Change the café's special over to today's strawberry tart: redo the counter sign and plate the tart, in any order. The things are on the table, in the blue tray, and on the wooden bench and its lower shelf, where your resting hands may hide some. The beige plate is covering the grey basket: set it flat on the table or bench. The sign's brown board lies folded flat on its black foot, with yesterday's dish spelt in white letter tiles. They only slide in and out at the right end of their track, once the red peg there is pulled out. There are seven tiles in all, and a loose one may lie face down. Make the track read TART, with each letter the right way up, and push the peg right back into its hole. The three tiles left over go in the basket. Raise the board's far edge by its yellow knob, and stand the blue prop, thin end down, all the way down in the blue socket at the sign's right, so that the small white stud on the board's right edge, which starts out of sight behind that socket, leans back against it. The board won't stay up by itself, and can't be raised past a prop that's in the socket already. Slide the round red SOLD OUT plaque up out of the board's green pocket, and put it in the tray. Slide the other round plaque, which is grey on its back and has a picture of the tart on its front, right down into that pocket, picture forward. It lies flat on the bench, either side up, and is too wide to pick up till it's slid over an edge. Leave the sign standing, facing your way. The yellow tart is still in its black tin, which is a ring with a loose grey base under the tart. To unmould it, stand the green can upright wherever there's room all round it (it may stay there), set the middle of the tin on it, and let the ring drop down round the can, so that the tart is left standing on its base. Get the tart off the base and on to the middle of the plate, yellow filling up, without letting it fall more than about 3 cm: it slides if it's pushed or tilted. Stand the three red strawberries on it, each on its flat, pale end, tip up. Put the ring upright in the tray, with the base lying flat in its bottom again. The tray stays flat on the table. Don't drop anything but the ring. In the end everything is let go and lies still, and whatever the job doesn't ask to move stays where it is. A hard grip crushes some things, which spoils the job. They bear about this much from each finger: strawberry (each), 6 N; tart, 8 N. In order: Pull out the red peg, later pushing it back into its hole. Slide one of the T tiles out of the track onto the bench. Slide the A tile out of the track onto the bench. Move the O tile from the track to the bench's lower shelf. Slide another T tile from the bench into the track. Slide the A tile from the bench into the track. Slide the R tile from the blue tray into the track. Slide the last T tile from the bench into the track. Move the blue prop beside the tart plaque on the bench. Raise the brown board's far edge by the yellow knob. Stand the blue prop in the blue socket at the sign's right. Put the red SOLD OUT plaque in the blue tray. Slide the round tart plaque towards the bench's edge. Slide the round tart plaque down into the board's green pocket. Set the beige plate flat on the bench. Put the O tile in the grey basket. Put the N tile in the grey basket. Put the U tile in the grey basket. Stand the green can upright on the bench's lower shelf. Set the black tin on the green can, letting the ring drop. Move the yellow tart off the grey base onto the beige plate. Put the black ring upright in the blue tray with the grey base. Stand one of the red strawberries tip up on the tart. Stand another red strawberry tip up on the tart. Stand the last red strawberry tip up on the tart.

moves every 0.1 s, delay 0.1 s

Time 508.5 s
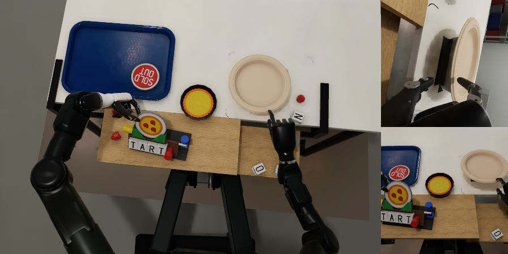C577 R568791326477553582486415551038e599779220 L454778321572546448515563576006e408721268

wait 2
L499502499
L498503498
L499502498500501500524
L500501499500501500524
L500500500500500500514
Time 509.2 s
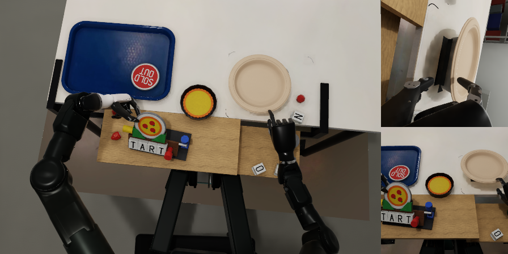C577 R568791326477553582486415551038e599779220 L454779320572546448515563576012e408722267

hold
hold
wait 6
R499500505
R498500511
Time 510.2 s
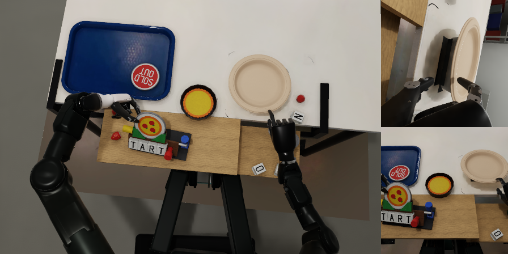C577 R568791327477553582486415551038e599779221 L454779320572546448515563576018e408722267

R496499513
R494498512
R494498510
R496498507e490503505
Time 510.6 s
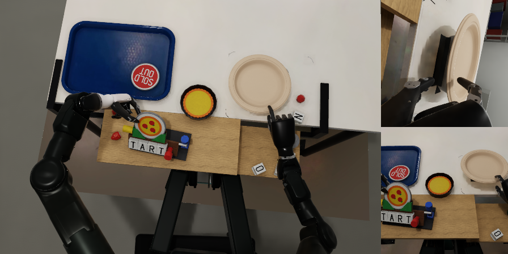C577 R568791331478554582486416552038e597779224 L454779320572546448515563576018e408722267

R496498506e490503504
R496500506
R496502507
R496500506
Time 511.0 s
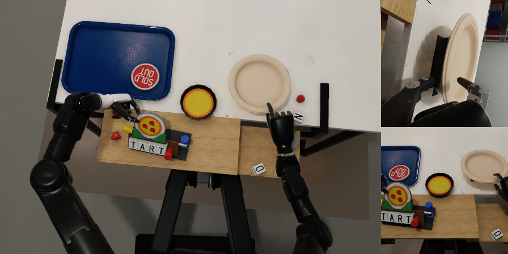C577 R567791333478553582486415551038e594779226 L454779320572546448515563576018e408722267

R497499504
R497499501
R498499500501499500464
R498500500501499500464
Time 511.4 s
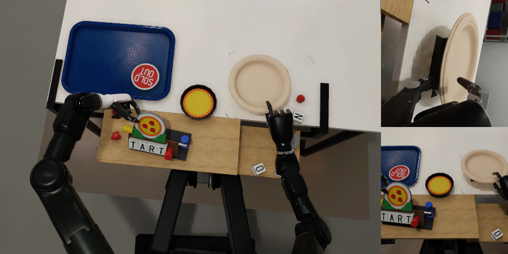C577 R566791334478553582486415552023e593779227 L454779320572546448515563576018e408722267

R498500500500500500494
hold
hold
hold
